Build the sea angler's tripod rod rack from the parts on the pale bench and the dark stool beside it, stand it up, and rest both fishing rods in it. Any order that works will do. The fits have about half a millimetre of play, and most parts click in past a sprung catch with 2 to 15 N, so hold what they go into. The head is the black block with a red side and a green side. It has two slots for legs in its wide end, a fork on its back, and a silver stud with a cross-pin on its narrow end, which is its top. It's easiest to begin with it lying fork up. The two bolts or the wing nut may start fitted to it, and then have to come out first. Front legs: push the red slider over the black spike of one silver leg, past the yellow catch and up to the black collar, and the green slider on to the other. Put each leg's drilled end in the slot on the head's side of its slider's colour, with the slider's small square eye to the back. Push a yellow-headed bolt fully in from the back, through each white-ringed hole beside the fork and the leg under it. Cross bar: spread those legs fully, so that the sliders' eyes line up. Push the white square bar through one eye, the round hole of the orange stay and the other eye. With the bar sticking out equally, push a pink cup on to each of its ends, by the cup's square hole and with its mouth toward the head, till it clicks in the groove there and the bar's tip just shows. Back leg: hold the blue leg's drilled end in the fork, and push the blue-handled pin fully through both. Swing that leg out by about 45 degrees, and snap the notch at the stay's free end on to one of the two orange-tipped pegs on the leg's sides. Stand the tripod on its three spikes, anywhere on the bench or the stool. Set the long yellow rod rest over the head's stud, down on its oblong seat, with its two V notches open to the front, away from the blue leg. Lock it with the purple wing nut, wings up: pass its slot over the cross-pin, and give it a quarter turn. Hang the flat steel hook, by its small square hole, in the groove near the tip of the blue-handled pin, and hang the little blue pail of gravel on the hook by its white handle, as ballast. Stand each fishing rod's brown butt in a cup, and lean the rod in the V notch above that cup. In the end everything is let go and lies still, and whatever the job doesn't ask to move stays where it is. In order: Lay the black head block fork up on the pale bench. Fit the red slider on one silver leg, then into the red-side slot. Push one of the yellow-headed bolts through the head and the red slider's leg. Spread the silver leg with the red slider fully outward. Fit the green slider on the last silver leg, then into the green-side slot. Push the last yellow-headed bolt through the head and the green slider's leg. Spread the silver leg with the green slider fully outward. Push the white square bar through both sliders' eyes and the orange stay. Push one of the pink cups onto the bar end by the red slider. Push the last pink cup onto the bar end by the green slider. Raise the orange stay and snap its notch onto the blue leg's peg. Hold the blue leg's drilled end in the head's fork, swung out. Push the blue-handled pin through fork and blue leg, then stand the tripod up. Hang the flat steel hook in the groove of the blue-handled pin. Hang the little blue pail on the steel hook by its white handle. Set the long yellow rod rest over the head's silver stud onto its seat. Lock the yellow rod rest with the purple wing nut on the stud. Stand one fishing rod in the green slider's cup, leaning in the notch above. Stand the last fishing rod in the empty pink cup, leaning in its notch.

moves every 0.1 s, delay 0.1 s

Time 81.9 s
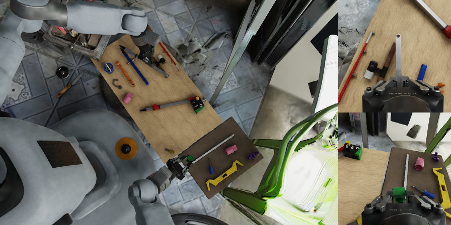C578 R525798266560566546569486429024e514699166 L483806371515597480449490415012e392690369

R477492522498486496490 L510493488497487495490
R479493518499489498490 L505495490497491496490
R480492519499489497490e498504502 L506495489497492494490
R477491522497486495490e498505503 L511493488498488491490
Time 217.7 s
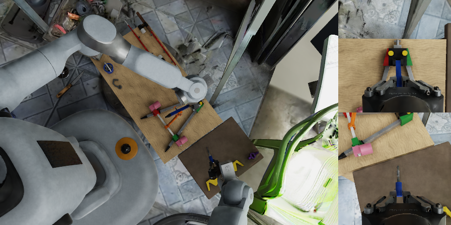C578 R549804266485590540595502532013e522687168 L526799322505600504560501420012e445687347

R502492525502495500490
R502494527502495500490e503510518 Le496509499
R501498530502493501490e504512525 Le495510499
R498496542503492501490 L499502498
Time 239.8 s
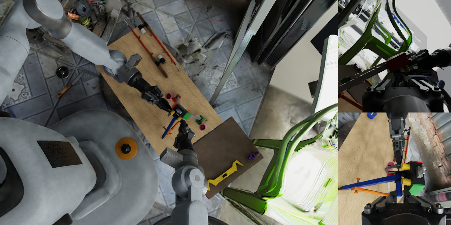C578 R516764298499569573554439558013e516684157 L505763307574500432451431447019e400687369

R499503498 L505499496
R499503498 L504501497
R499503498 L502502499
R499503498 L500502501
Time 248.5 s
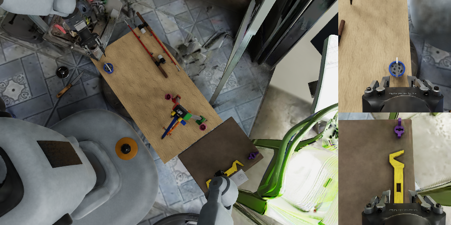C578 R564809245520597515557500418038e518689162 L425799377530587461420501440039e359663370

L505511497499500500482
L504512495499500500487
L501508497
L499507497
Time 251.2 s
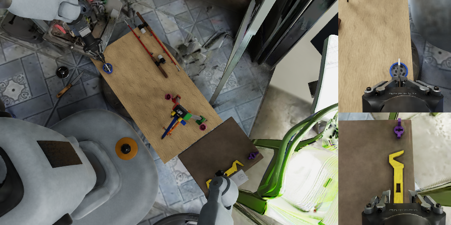C578 R564808245520597515557500418038e518689162 L427801374529587460420499440005e362664371

L529481483500496498496
L532485475500496499496
L532487476500496499496
L532488475499496499496
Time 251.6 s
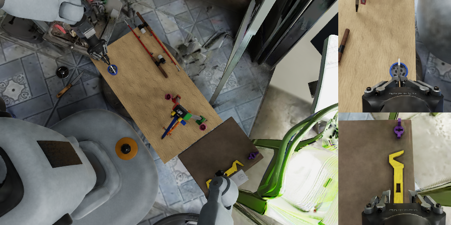C578 R564808245520597515557500418038e518689162 L438796367532587463424500435005e359662370

L531488475499496499496e500504500
L523491482e499504499
L521492482499497499496
L524493481500495500496
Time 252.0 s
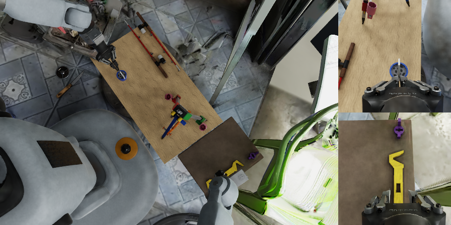C578 R564808245520597515557500418038e518689162 L447793360535587465429500430005e359662370

L531489474499496499496
L522491481
L522491483500498499496
L526491482500496500496
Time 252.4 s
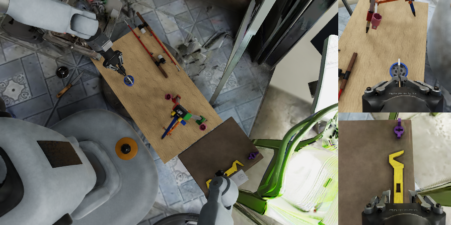C578 R564808245520597515557500418038e518689162 L456790353536587467433500426005e362663371

L532488474499497499496
L522491483e506506501
L521492483500498499496e505507501
L524492480500495500496
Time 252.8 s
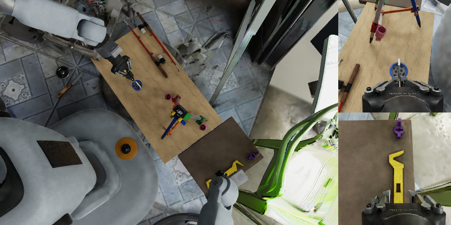C578 R564808245520597515557500418038e518689162 L466787346538587469437501422005e366665372

L530489473499496500496
L520492481
L520492482499498499496
L524492481500495500496
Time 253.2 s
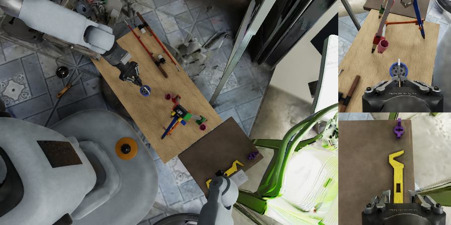C578 R564808245520597515557500418038e518689162 L475784339540587471442500419005e372667373

L530489474499496499496
L520492481
L519493483500498500496
L524493481500496500496
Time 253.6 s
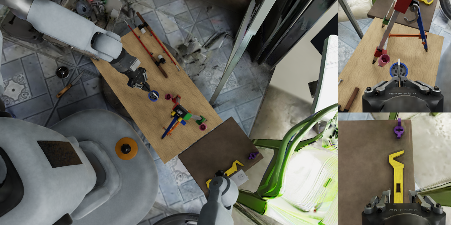C578 R564808245520597515557500418038e518689162 L484781332541587474447500415005e378669374

L529489474499497499496
L519493482
L517494485500498499496
L515495488500497500496
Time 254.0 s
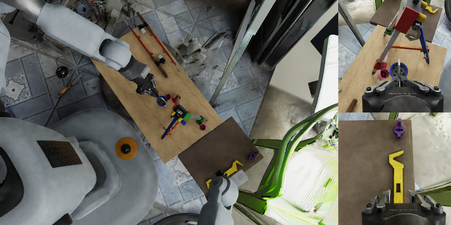C578 R564808245520597515557500418038e518689162 L493778325543587476451500413005e386671374

L514494486e519496501
L513495489499499499496e518492501
L511496493500499499496
L507497495500499500496
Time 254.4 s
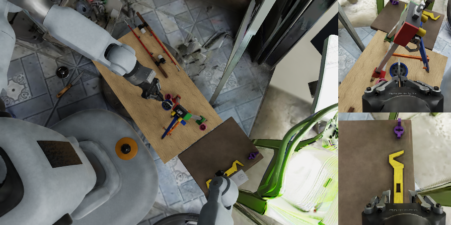C578 R564808245520597515557500418038e518689162 L498777320544586476453499412005e392670374

L507497496
L508496496500499500496e514489501
L508497496e516486501
L507497497501499500496
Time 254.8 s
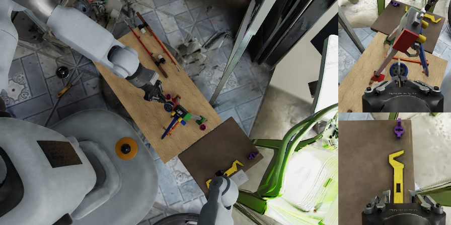C578 R564808245520597515557500418038e518689162 L501776318544587476454499411005e395669374

L504498498
L503498498
L502498498e505493500
L501498499e505493500
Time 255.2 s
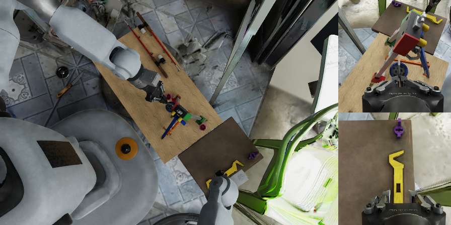C578 R564808245520597515557500418038e518689162 L501776318544587477455499411005e398667374

L501499500
hold
L501499499
hold
hold
L501499499
L501499499
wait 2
L504501495500501498496
L507503491
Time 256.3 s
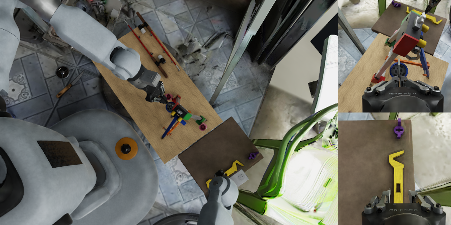C578 R564808245520597515557500418038e518689162 L502775317545586477454500411005e400666374

L508505489
L511503489e521495497
L511501490e522492497
L508500492
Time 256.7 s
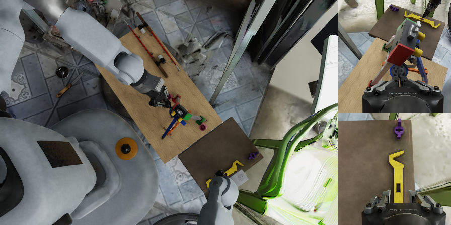C578 R564808245520597515557500418038e518689162 L506776312545586476454500411005e405666373

L501501493
L495502492
L492504491e506493499
L492505492e508492499
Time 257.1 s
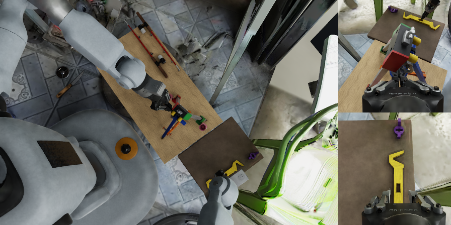C578 R564808245520597515557500418038e518689162 L506777309546586476454500411005e408665372

L496506497
L498507499
L498507500
L498508500
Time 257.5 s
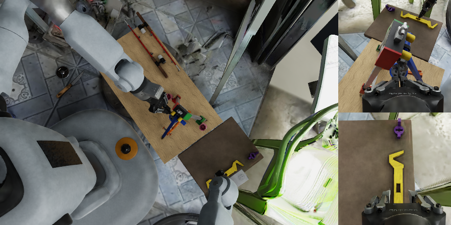C578 R564808245520597515557500418038e518689162 L505779308545586476454500411005e411664372

L498509500e508497498
L498508500e508496498
L499505502
L499503502
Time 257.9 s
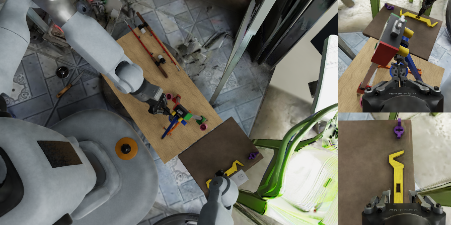C578 R564808245520597515557500418038e518689162 L505781307546586476454500411005e412663372

L498502501
L498502501
L498502501
L498502501
L498502502
L498502501
L498502501
L498502501
L498502501
L498502501
L498502501
L498502501
R502509501 L499501501501500500516
R504517502 L499501500501500500516
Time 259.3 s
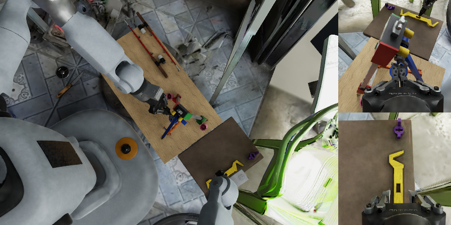C578 R565809245521597515557500418038e518690163 L504781308545586477454500411006e412663372

R502522503 L500499499500500500513
R501521503 L502497497
R499513501e507498510 L496494503
R498506500e508492507 L489490509
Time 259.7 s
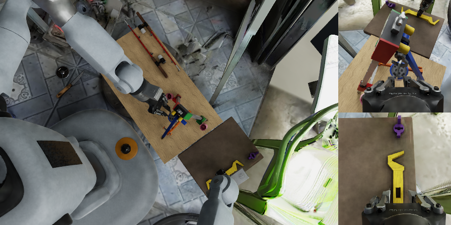C578 R566816246520597515557501418038e519692166 L503781308545586477454500411019e410662372

L483488516499501498500
L480487517
R499500501500500500461 L479487522497501495500
R499501501500500500461 L481486523495503491500
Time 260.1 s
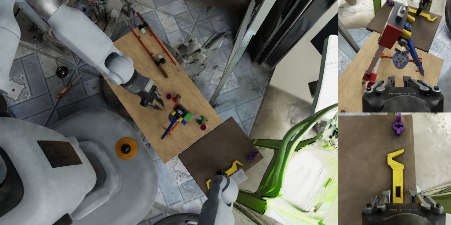C578 R566816245521597515557500418027e521690168 L495777315548584474452500412019e398659374

R499501501500500500473e506492505 L481490524495502492500
R499500501500500500479e507490506 L482489523494502491500
R499500501500499500479 L483488524494502490500
R499501501500499500479 L483491526496501492500
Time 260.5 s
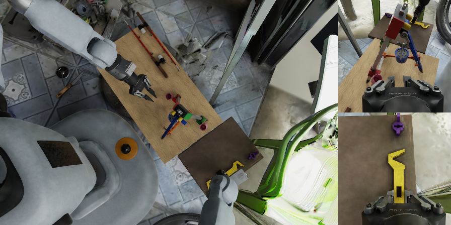C578 R566816245521597515557500418021e522688169 L486773324557574465448499414019e380657375

R499500502 L491494516498501495500
L494494513498501495500e480504496
Re505494505 L494492512497501494500e480504496
Re506492505 L493495514497500496500
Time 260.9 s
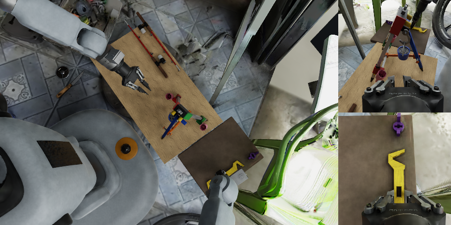C578 R566816245521597515557500418021e522687169 L482770330562568461447500415019e370657373

L495496510498501497500
L496496509499501497500
R499501502 L496497508499501497500
R499501502 L497497507499500497500
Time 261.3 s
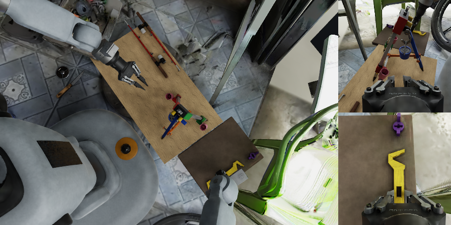C578 R566816245521597515557500418021e524685170 L480769333563565458445500416019e366658372

L497497506499500497500
Re505494505 L496497505
Re505493505 L497498505499501498500
L500498503
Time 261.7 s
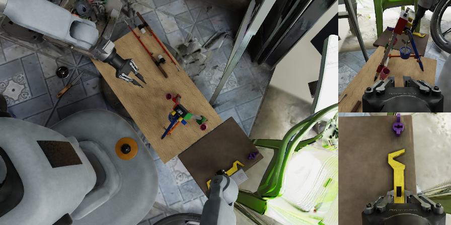C578 R566816246521597515557500418021e524684171 L478768335565562457445500417019e364658371

L501499502
L501498500
L501498499
L501498500
L501498500
L501498500
L501498499
L502498499
L502498500
L501498500
L501498499
L502498500
L502498500
L502498500
L502498499
L502498499
L501499500
L501499500
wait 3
R498486501
R498473503
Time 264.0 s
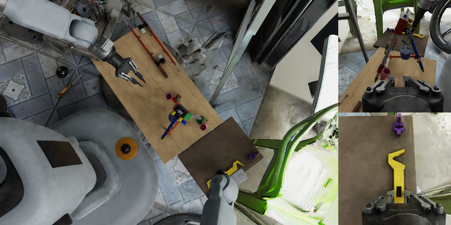C578 R565815246520597514557500418021e525683171 L478768336565562457445500417019e363658371

R497464519503493498490
R495463534505486495490
R489465541505483495490
R486466541505483495490
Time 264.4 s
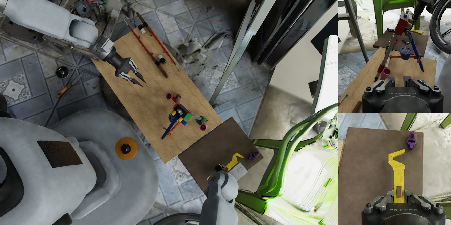C578 R563802256522595522570501428021e525678169 L478768336565562457445500417019e363658371

R485465540504483495490
R483465537504482495490e506483504
R482464536504482495490e506481504
R481464533503482494490
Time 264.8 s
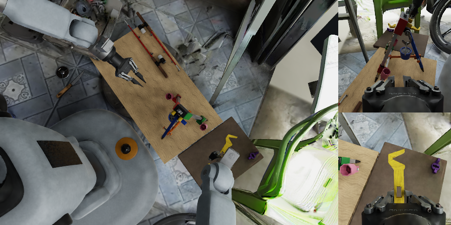C578 R557789271522592533585498448022e527673170 L478768336565562457445500417019e363658371

R480463533503482494490
R479463532503482495490
R480463532502482494490
R480463531502482494490e508475512
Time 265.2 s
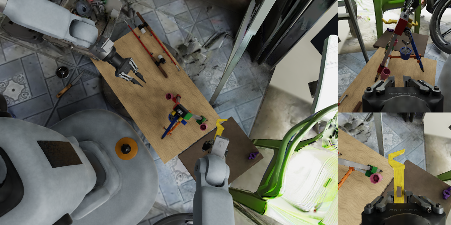C578 R549775284520589541595492471021e529667172 L478768336565562457445500417019e363658371

R478463529502481494490e508471513
R481464525501481493490
R479465521500482493490
R477466519500482493490
